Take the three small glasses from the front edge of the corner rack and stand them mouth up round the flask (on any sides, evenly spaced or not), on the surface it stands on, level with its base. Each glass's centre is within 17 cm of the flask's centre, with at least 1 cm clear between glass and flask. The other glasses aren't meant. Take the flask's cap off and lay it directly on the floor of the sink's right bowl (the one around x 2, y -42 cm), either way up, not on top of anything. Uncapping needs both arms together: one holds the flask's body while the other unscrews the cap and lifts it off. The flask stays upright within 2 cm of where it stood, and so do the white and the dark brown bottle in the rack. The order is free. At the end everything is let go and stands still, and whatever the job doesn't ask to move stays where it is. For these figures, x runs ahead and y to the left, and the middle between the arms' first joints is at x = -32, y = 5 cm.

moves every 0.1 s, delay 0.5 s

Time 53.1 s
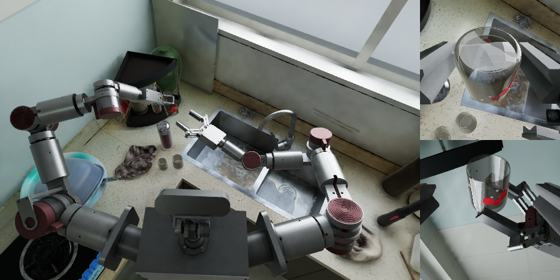C558 R471723424419487557447475419082e604715371 L462717435546576547589462474056e363662371

R464495517501500501500e464506496
R468497515e466506495
R477499508e477504495
R490500502e489502498
R497501500
hold
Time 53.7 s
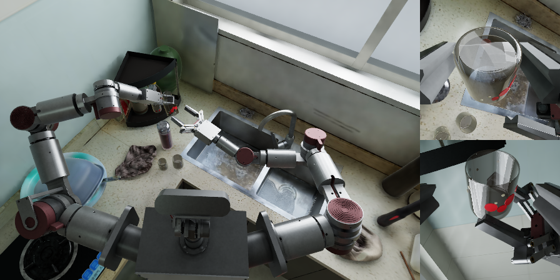C558 R463721431420485558446477419082e597717371 L462717435546576547589462474056e363662371

hold
hold
R500500500500500500461
R500499500500500500461
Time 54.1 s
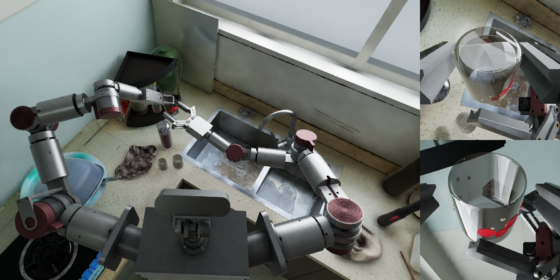C558 R457720434419484557447477419082e590718370 L462717435546576547589462474056e363662371

R500500500500500500471
R500500500500500500487
R500500500500500500487
R500500500500500500487
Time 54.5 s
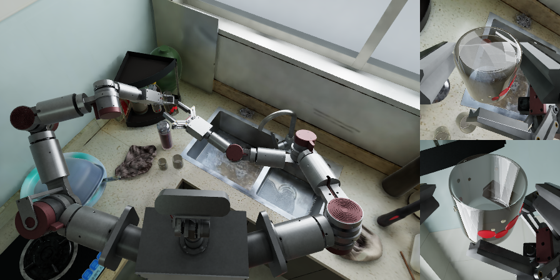C558 R457721434419484557447477419077e590718370 L462717435546576547589462474056e363662371

L500500500500500500528
L500500500500500500528
L500500500500500500521
L500500500500500500505
hold
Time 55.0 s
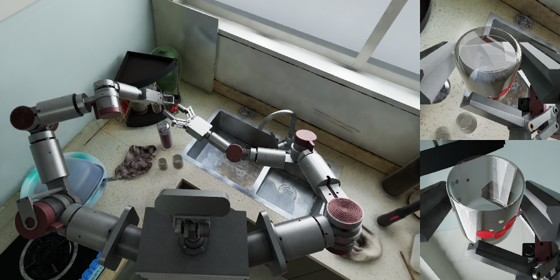C558 R457721434419485557447477418057e590718370 L461717435546576547589462474056e363662371

hold
hold
hold
hold
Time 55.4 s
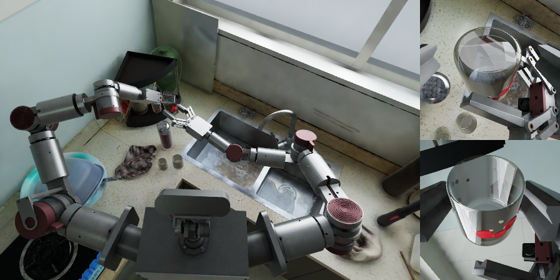C558 R457721434419485557447477418057e590718370 L461717435546576547589462474082e362662371

hold
hold
L493486496e496495496
L480462487e488487487
L478455484e487485485
L489474491e493491491
L497493498
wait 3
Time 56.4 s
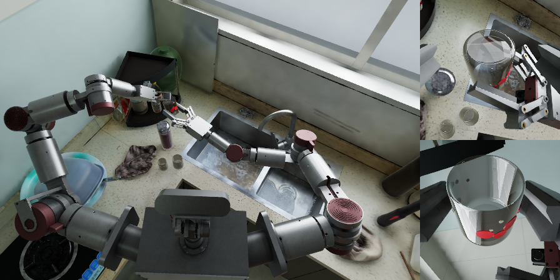C558 R457721434419485557447477418057e590718370 L457708432545576547589463474082e360660369

R501500503497501502490e499502499
R503500513491503506490e496504498
R506502525482505511490e492506496
R509506535473507516490e489509494
R512513541466509522490e485511492
R516523544460511527490e482512490
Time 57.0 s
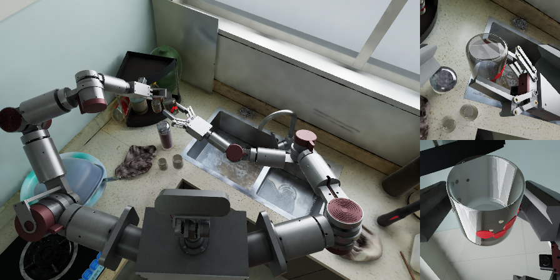C558 R457720434420485557447476419057e589718369 L455703431546575547589462474082e358658367

R518534543455513530490e480513489
R518547537451514534490e479513487
R517558528449515537490e479513486
R514566517449516538490e479513486
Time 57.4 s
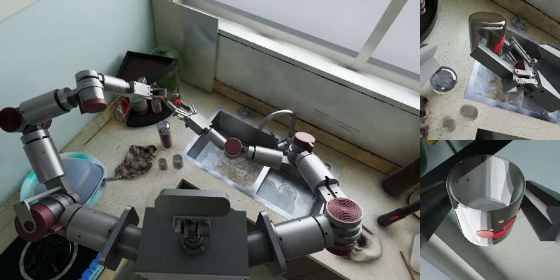C558 R461722446428488568449443436057e586721368 L455703431546575547589462474082e358658367

R509571504449517539490e480511485
R503571492450517537490e481510486
R498567482453517535490e482508486
R493560476457518533490e484507487
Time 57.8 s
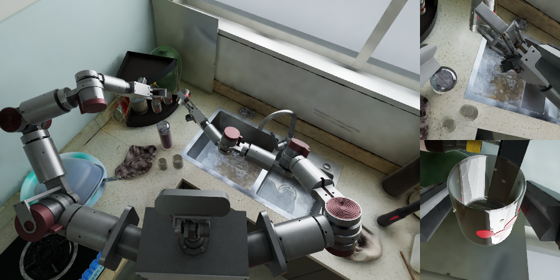C558 R469737463445507583484401497057e578726364 L455703431546575547589462474082e358658367

R490551473462516528490e486505489
R489539474469513523490e490504491
R491527479477510517490e493504493
R494515487487506510490e496502496
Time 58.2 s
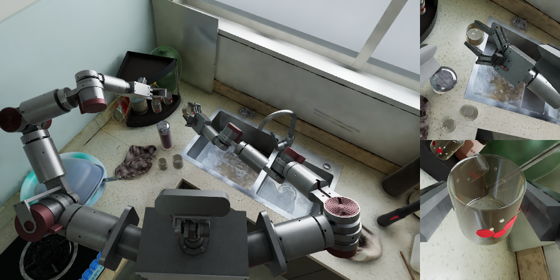C558 R474766464453538580545432558057e570730358 L455703431546575547589462474082e358658367

R497506494495502504490e499501498
R500501499
hold
hold
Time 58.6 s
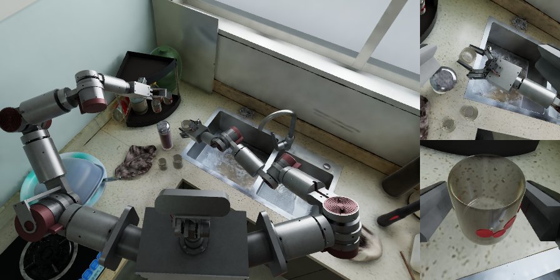C558 R470787453450557566577494563057e564733354 L455703431546575547589462474082e358658367

hold
R500502500
R500504500
R499504500
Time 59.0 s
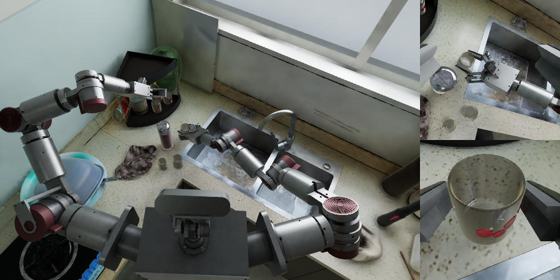C558 R469789452450558564579500562057e564733354 L455703431546575547589462474082e358658367

R499504500
R499503500
R500502500
R500502499
R500503500e501495504
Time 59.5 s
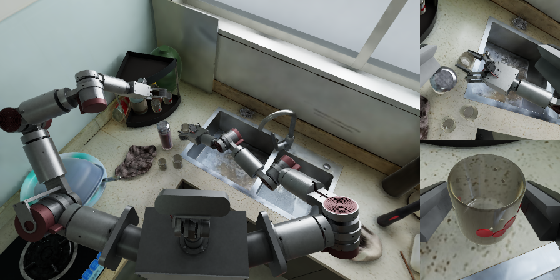C558 R469789452450557565579500562057e564733354 L455703431546575547589462474082e358658367

R499503500e501494504
R500500502
R500501501
R500502500
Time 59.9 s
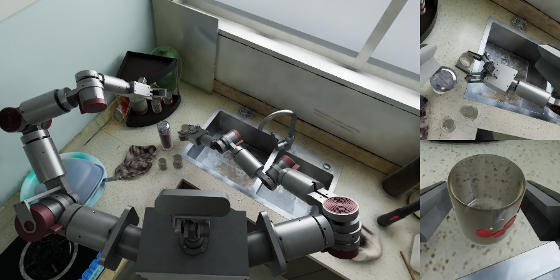C558 R469791452450557564579500562057e563733354 L455703431546575547589462474082e358658367

R500502500
hold
R500502500
R500502500
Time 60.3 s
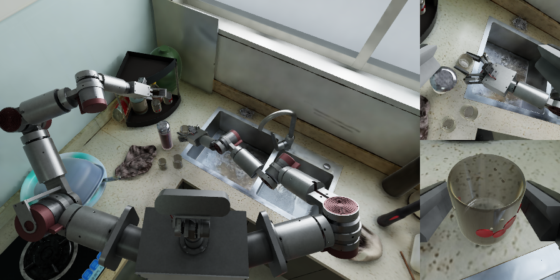C558 R468792451449557564578500562057e563732354 L455703431546575547589462474082e358658367

R500502500
R500502500
R500502500
R500501500499500500526
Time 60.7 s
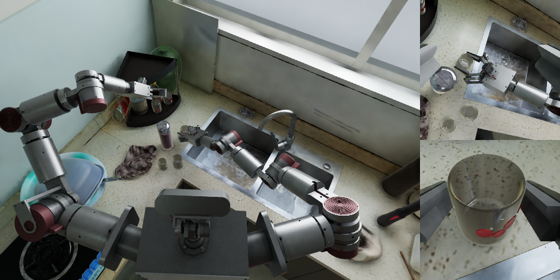C558 R469793452449557564579500562057e563732354 L455703431546575547589462474082e358658367

R500501500499500500526
R500500500500500500521
R500500499500500500505
hold
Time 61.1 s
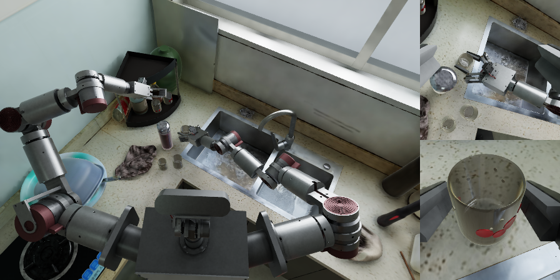C558 R469793452449557565579500562057e563732354 L455703431546575547589462474082e358658367

hold
hold
hold
hold
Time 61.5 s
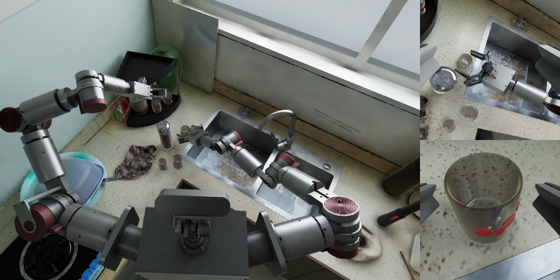C558 R469793452449557564579500562081e563731354 L455703431546575547589462474082e358658367

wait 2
R500498500e500500500
R500493500e503502500
R500486499e506505501
R502480496e510508501
R506477494500499501500e514511501
R509475492e515512501
R512476490e514510501
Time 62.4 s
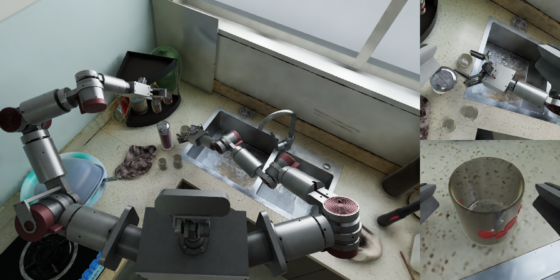C558 R468792452449557564578501562081e564732354 L455703431546575547589462474082e358658367

R513476488e513509501
R514479488501501499500e512508500
R514483489e511507500
R512487490e508505500
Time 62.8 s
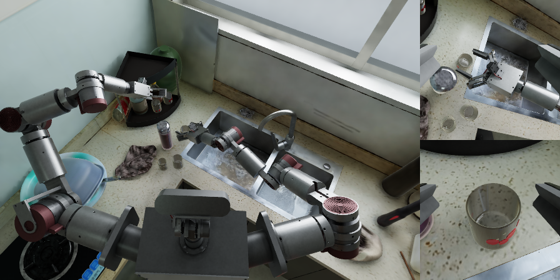C558 R469783450448557564578502563081e567734354 L455703431546575547589462474082e358658367

R508493494e505503500
R503499498e501501500
hold
hold
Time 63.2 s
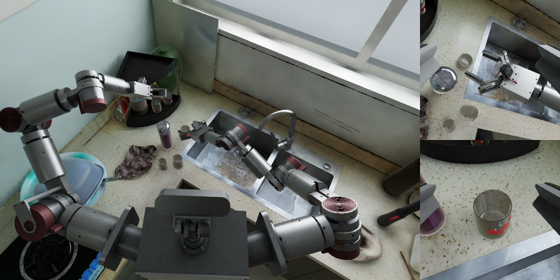C558 R474772444448557564578502562081e572739354 L455703431546575547589462474082e358658367

hold
hold
L501503500501501502500e502499501
L502513500503504507500e508497503
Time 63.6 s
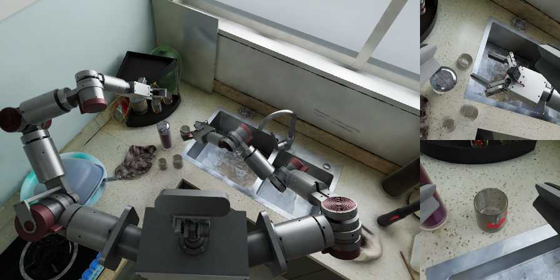C558 R476770442448557564578501562081e574740354 L455703431546575547589462474082e359658367

L504526499505509515500e516495505
L505537499507514522500e526493507
L505545498509518528500e533493508
L503552497511522534500e540493509
L501556495512527538500e546494508
L499556494511531542500e551496506
L497554494511534544500e556499504
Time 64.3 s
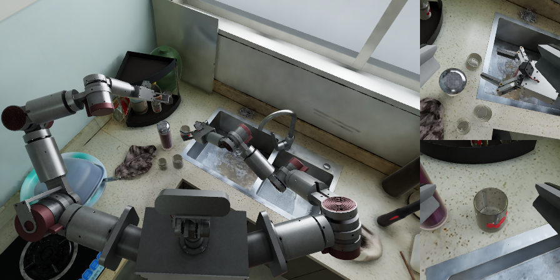C558 R476771442448557564578501562081e574740354 L456712431537579548590482460082e365656368

L495551493510536546500e557502501
L494547493509538547500e559505497
L494542492508538547500e559508494
L495537492507538546500e556511491
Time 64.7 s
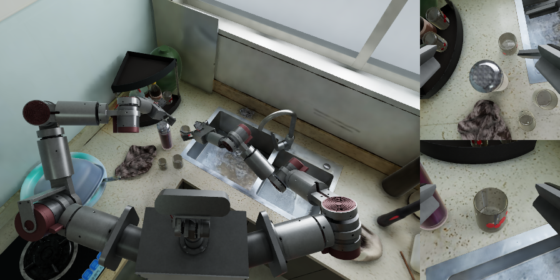C558 R476771442448557564578501562081e574740354 L456732430515583554569530434082e380654370

L496533492505537545500e554514488
L496528492504535543500e549515486
L497523491504532540500e544516485
L498520491503528536500e539517484
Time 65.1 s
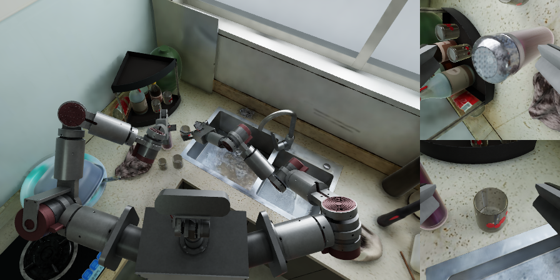C558 R476771442448557564578501562081e574740354 L453754428492573568483566427082e405655368

L499517492502524531500e532515485
L499513493501519525500e525512487
L500509495501514518500e518509490
L500505497501508510500e510506494
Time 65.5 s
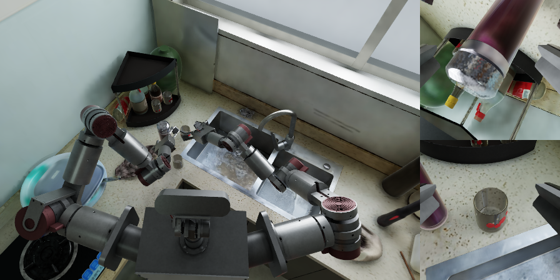C558 R476771442448557564578501562081e574740354 L450766425488559580417537459082e425661363

L500502499500503504500e504503498
hold
hold
hold
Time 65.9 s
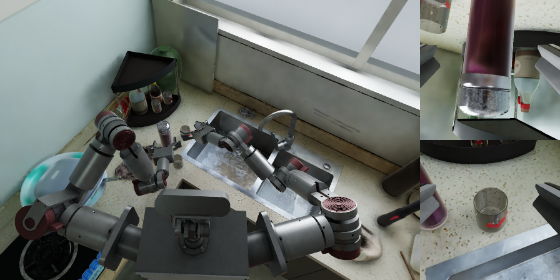C558 R476771442448557564578501562081e574740354 L449771423490551585401504487082e435666358

hold
R485477489502499501500e490493501
R456427463506498504500e471478500
R439388441510497508500e457466498
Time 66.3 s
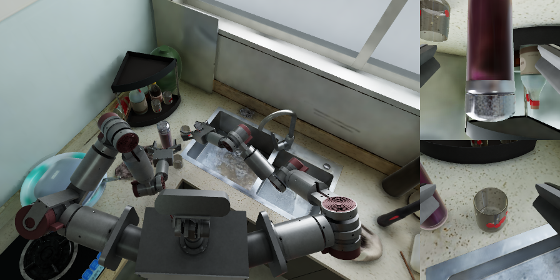C558 R476771442448557564578501562081e573739354 L449772422491551585401500490082e437667357

R452401446509497508500e464470496
R479453474505498503500e482485497
R494488494
hold
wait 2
